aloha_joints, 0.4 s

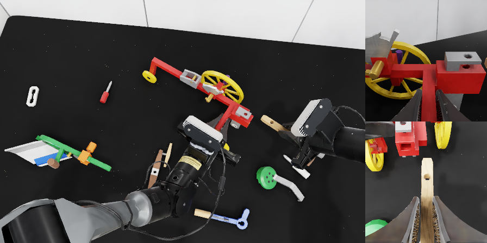R joints -6 92 -58 51 49 -95, 365 -206 120, 38 58 -72, 85 -53 3, 11. L joints -57 116 -62 -44 -43 30, 383 -72 99, 86 -44 -26, -46 -89 0, 12. Camera 103 -8 800, 36 3 -93, 9 -100 0
[-0.993, 2.025, -1.086, -0.766, -0.751, 0.515, 0.12, -0.101, 1.604, -1.021, 0.891, 0.856, -1.655, 0.11]

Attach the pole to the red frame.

[-0.993, 2.025, -1.086, -0.766, -0.751, 0.515, 0.00, -0.101, 1.593, -0.999, 0.920, 0.920, -1.731, 0.00]
